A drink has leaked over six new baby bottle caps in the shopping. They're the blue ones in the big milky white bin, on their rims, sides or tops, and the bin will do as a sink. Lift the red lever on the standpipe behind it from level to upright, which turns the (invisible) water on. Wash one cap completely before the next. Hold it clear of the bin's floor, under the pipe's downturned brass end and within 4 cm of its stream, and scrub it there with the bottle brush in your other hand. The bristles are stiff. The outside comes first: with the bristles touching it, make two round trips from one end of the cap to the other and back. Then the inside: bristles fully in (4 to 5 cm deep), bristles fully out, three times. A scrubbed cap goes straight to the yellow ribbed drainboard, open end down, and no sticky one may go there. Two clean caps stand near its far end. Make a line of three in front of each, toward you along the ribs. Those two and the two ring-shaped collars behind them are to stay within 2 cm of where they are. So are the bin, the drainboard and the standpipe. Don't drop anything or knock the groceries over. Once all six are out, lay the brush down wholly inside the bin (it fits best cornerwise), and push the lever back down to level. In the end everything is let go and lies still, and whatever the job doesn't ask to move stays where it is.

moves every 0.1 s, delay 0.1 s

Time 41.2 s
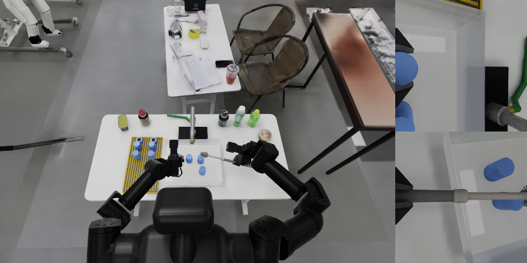C560 R559788363469595506518500598015e609710286 L475801378502582557600498500037e418742285

L504481493499502482490
L502482495499501475490
L504484496498502470490
L502488496497502470490
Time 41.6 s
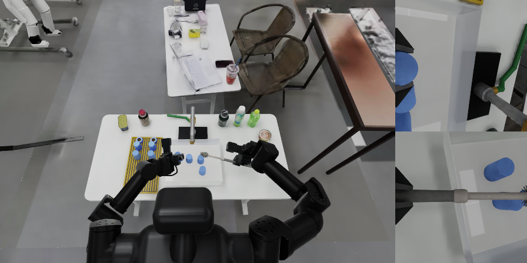C560 R559788363469595506518500598015e609710286 L479793376535576555592461496037e411742280

L504489498497502470490
L507489498496502470490
L509487499495502471490
R502499511 L520479499494503471490
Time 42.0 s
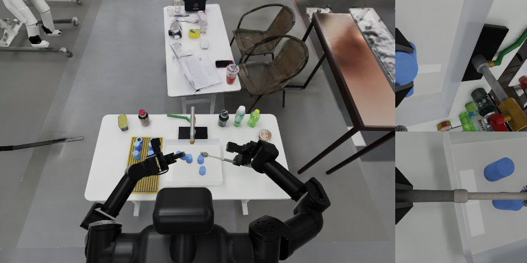C560 R559788363469595506518500598015e608711288 L484786375568554550564424494037e407742277

R504498522499499498490 L531472500493504471490
R499495530 L534474503496504472490
R491493531500498500490 L529481505498503474490
R490495523501497501490 L520491503498502482490
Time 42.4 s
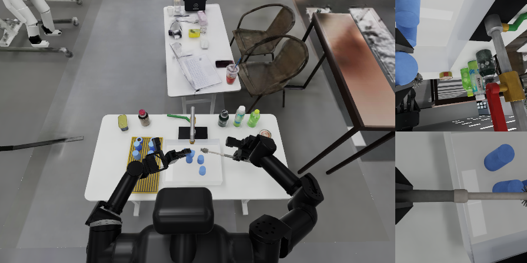C560 R559787373470595504516501599015e604711293 L496776376587523543527404497037e412742280

R492496516501497500490 L514495503499502488490
R496498507 L507497502500501494490
R498498503 L503499501
L502499500
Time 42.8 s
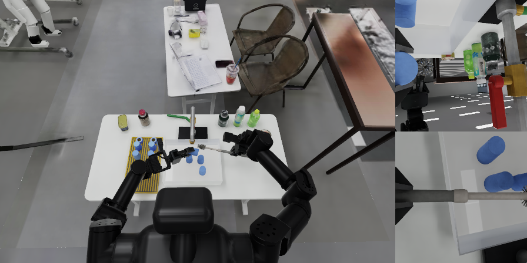C560 R556786377470595504514500599015e600712297 L499775376590515542517402497037e415742283

L502499500
L502499500
L502499500
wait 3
R496504498501500503490
R492508496501500505490
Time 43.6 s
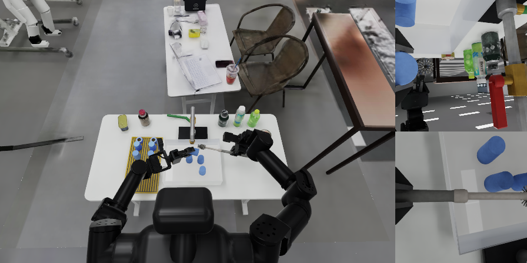C560 R556787377469595505513499599015e600712297 L499775376590514542517402497037e415742283

R494507493500500504490
R497503492
R485498497
R472495502
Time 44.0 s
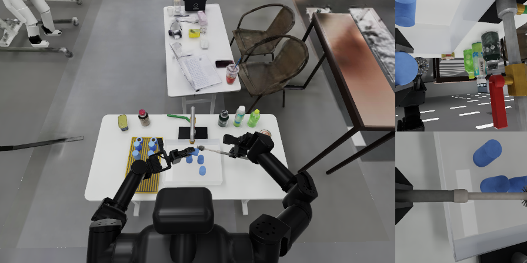C560 R554788374466594505514500599015e600713296 L499775376590514542517402497037e415742283

R464492505
R465491505
R466492505
R467492505
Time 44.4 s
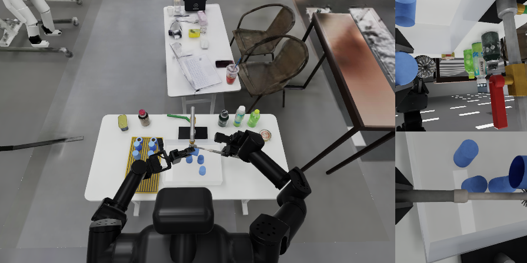C560 R540785376466594505514500599015e596714299 L499775376590514542517402497037e415742283

R494498500
R519504495
R532508492
R531509492
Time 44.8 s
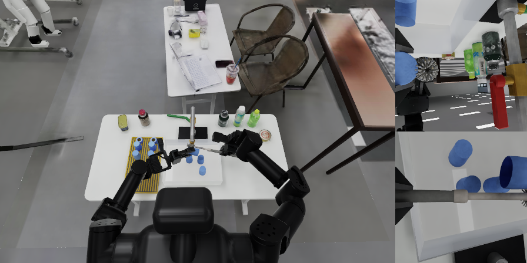C560 R544786376466594506513499599015e597714299 L499775376590514541517402497037e416742283

R530509493
R530509493
R503503497
R477497501
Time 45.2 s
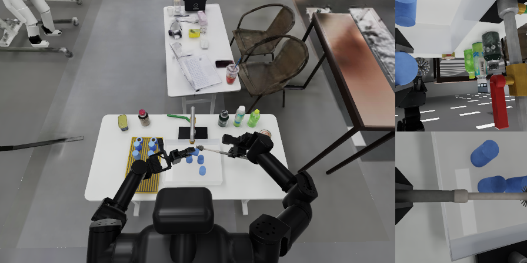C560 R554788375466594505515500599015e600713296 L499775376590514542517402497037e416742283

R462492505
R464491505e482509511
R466492504e482509510
R465493504
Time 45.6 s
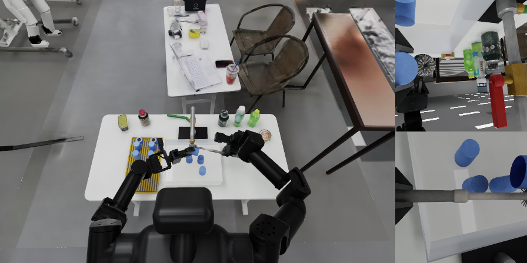C560 R541785376466594505514500599015e596715299 L499775376590514542517402497037e416742283

R492499499
R517503495
R532508492
R532509492
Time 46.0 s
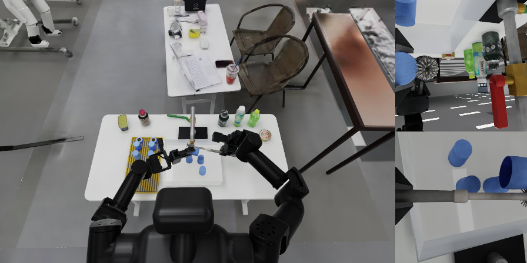C560 R544785376465594506513499599015e596715298 L499775376590514541517402497037e416742283

R532510492
R533510492
R529509489499502500490
R524509485
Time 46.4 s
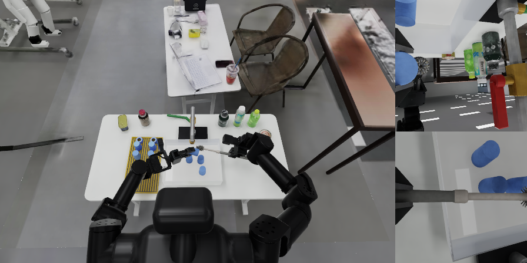C560 R557789374466594506515499599015e602714293 L499775376590514542517402497037e416742283

R510506478499502501490
R502503473499503501490
R497501478500502500490
R496500487
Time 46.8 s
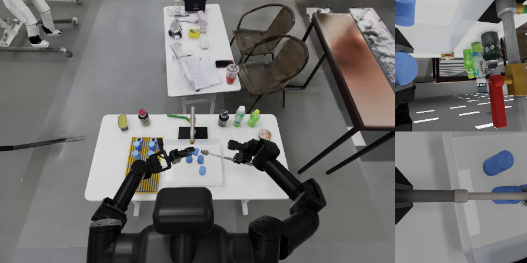C560 R560790365466594506518500598015e607713287 L499775376590514542517402497037e416742283

R496500494
R498500498
hold
hold
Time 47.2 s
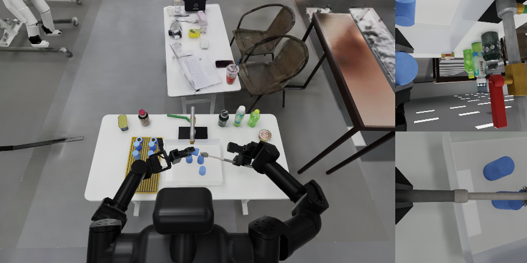C560 R559790364466594506518500598015e608713285 L499775376590514542517402497037e416742283

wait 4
R500499501500500501490
R501499501
R493498503
R482496504
R468492507
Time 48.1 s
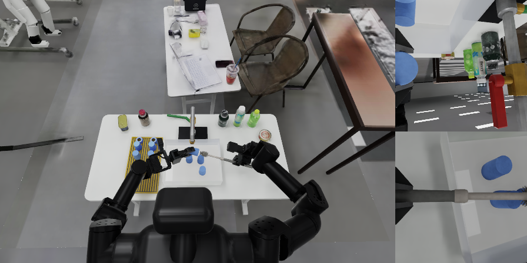C560 R557789364466594506519500598015e606714287 L499775376590514542517402497037e416742283

R461490508
R467492507
R477494505
R499499500
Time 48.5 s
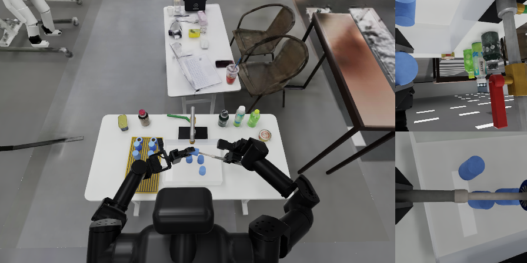C560 R545787367465594506519500598015e603715290 L499775376590514542517402497037e416742283

R514502496
R530507493
R537509493
R532508494
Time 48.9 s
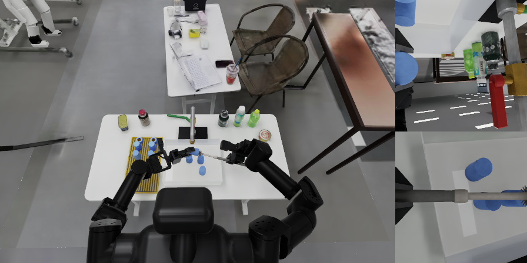C560 R554788365465593507517500598015e605714288 L499775376590514542517402497037e416742283

R522506496
R500501500
R485497504
R468492508
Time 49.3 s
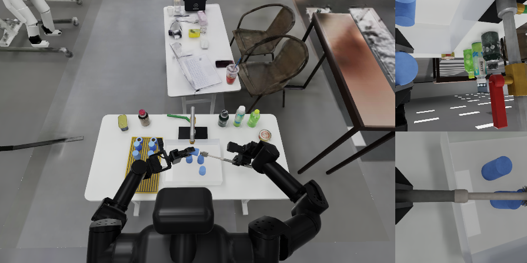C560 R557789364466594506519500598015e606714287 L499775376590514542517402497037e416742283

R460490509
R467492507e485510511
R477494504e489508506
R499499500
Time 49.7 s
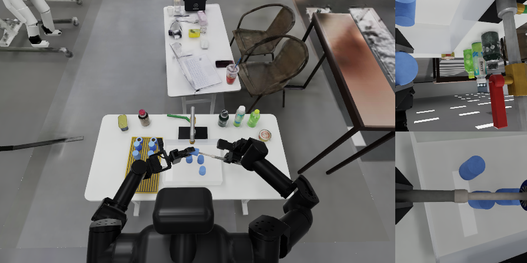C560 R545787367466594507519500598015e603716290 L499775376590514542517402497037e416742283

R514503496
R531507493
R538509492
R532508494
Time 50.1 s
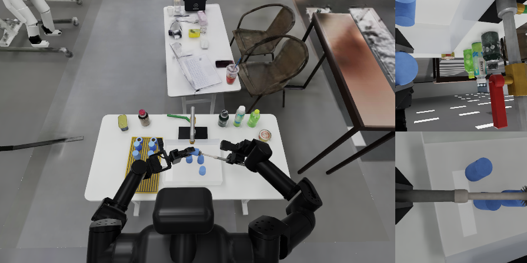C560 R554788365465593507517500598015e605715287 L499775376590514542517402497037e416742283

R521506496
R499501500
R485497504
R468492508
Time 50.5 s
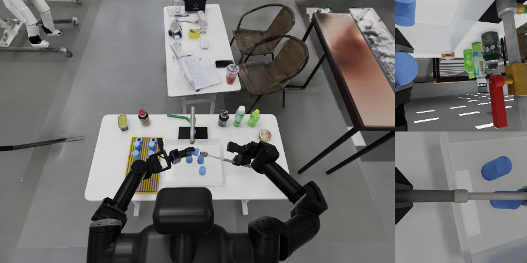C560 R556789364465594506519500598015e606715286 L499775376590514542517402497037e416742283

R461490509
R467492507
R477494505
R499499500
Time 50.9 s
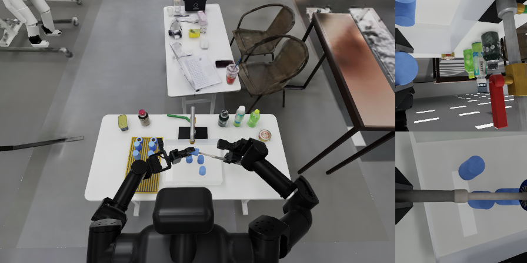C560 R545787367465594506519500598015e602717290 L499775376590514542517402497037e416742283

R514502496
R530507493
R537509493
R532508494
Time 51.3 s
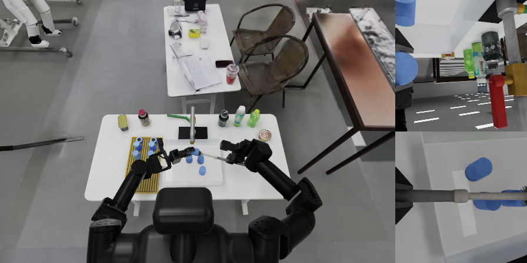C560 R554788365465593507517500598015e605715287 L499775376590514542517402497037e416742283

R522506496
R509503498
R504501499
hold
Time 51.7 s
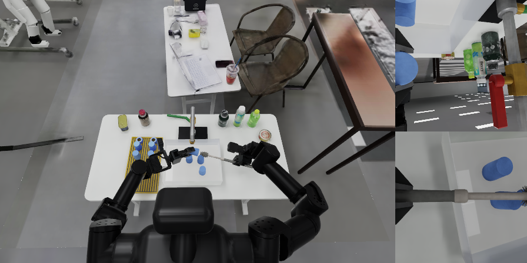C560 R559790364465594506518500598015e608714284 L499775376590514542517402497037e414742283

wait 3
L484498501502501504490
L467496503503502508490
L447495505507503516490
L437495503511505523490
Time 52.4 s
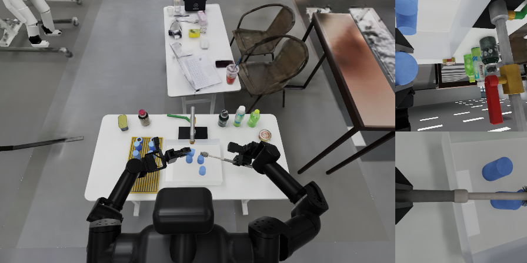C560 R559790364465593506518500598015e608714284 L488774376589524539529405492037e407739282

L431499500512504527490
L432502498512504528490
L434509493512504528490
L434513491511502528490
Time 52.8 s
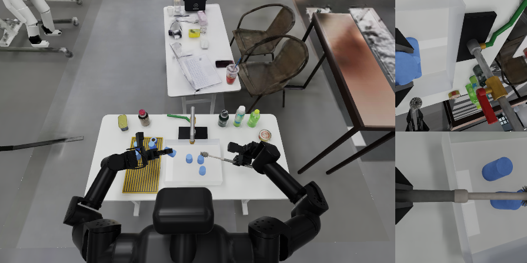C560 R559790364465593506518500598015e608714284 L460776375576551540563427474037e390729279

L436518488509502528490
L437520487509502529490
L439524487508502529490
L440527485506502528490
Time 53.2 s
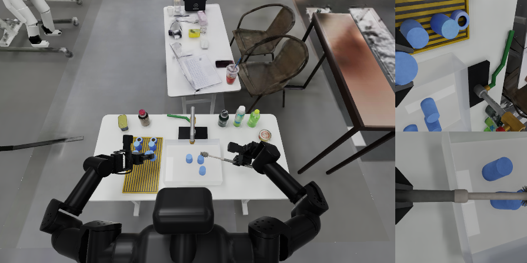C560 R559790364465593506518500598015e608714284 L433784371549573548587464465037e379721272

L449531487505502524490
L457534489504502521490
L475533491501502513490
L487528494500501506490e506510496
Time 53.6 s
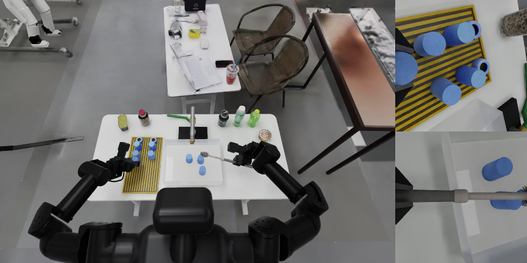C560 R559790364465593506518500598015e608714284 L415797367527582551592494461037e375717268

L496519497e506511497
L502513497
L501506499
L502503499
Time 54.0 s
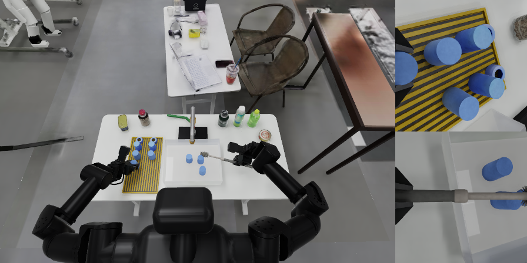C560 R559790364465593506518500598015e608714284 L414802367525582551592496461037e376719267

L502501500
L502501499
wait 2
L501500500500500500522
L501499500500500500522
